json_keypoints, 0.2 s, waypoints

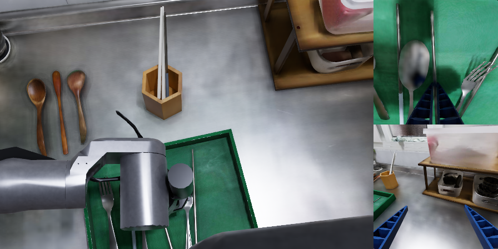R 246 -409 204, 90 37 -25, 38 -93 -1, 101. L 234 72 19, 0 0 -100, 18 -98 0, 5. Camera 140 28 841, 31 -4 -95, -12 -99 0
{"right": {"points": [138.6, -453.3, 233.3, 223.3, -353.2, 203.9, 269.0, -465.3, 203.2]}, "left": {"points": [233.8, 72.1, 139.4, 236.0, 59.8, 19.4, 231.5, 84.5, 19.4]}}

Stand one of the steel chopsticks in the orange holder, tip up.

{"left": {"points": [233.8, 71.3, 151.4, 235.6, 61.3, 31.4, 232.0, 81.0, 31.4]}}
